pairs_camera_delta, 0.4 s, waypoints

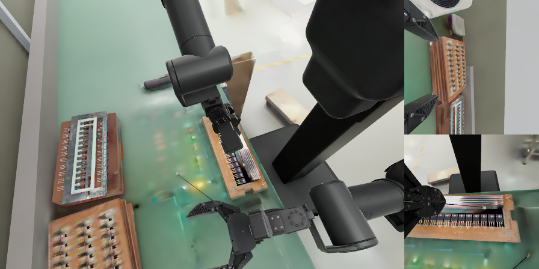R 107 4 725, 40 36 85, -87 43 23, 0. L -40 249 476, -95 28 14, -18 -86 48, 108. Camera 724, 0 -50 -86

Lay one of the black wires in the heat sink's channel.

R: position x=+2 y=+15 z=+26 rotation rx=+0.2 ry=+0.2 rz=+0.0 grip=-1
